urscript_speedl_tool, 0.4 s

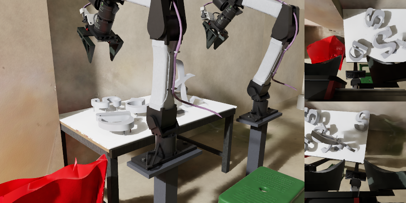R 283 87 1339, -52 77 37, 67 10 74, 64. L -187 108 1003, -36 84 41, 75 -1 66, 87. Camera 378, 0 26 96, 100 0 0

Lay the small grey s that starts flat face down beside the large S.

speedl(in_tool([-0.026, -0.102, 0.029, 0.27, 0.23, -0.02]), a=5) # right
rq_move(86) # right
speedl(in_tool([0.046, 0.052, 0.091, -0.02, 0.12, 0.00]), a=5) # left
rq_move(0) # left
